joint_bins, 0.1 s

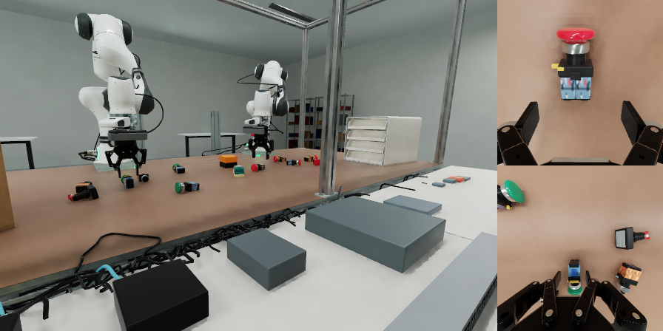R joints -6 15 3 -140 -1 156 0, 478 -550 50, -1 1 -100, -5 -100 -1, 59. L joints -22 38 -20 -103 16 137 21, 491 97 59, -1 1 -100, -95 -30 0, 83. Camera 1474 -734 245, -78 60 -17, 61 80 1

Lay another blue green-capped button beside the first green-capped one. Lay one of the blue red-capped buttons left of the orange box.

128 129 128 128 128 130 128 166 127 129 129 128 129 129 127 240
